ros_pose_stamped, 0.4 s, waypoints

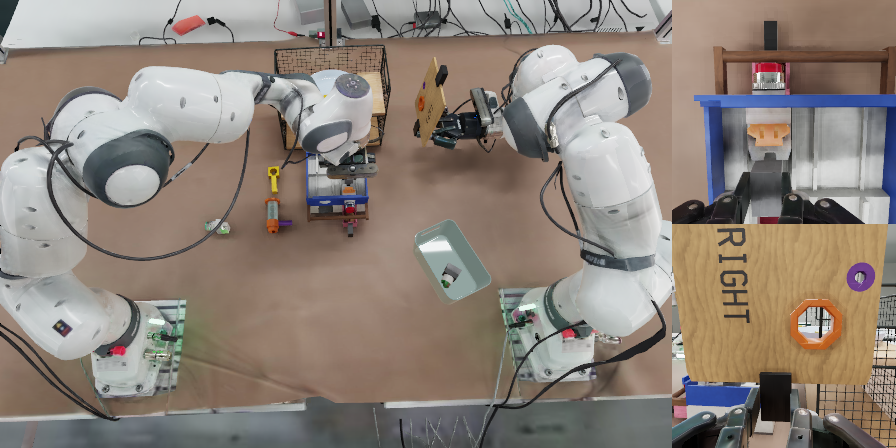R 500 -237 137, -3 100 0, 100 3 0, 26. L 388 -33 95, 0 -1 -100, -1 100 -1, 24. Camera -185 17 1055, 40 -1 -91, -4 -100 -1
right_pose: {position: {x: 0.4996, y: -0.2371, z: 0.1371}, orientation: {x: -0.492, y: -0.506, z: -0.494, w: 0.508}}
right_gripper: {position: 0.0265}
left_pose: {position: {x: 0.3877, y: -0.0328, z: 0.0952}, orientation: {x: 0.006, y: -1.000, z: 0.003, w: 0.002}}
left_gripper: {position: 0.0236}

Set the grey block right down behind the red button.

right_pose: {position: {x: 0.4996, y: -0.2371, z: 0.1372}, orientation: {x: -0.492, y: -0.506, z: -0.494, w: 0.508}}
right_gripper: {position: 0.0000}
left_pose: {position: {x: 0.3878, y: -0.0314, z: 0.0862}, orientation: {x: 0.007, y: -1.000, z: 0.001, w: 0.005}}
left_gripper: {position: 0.0000}
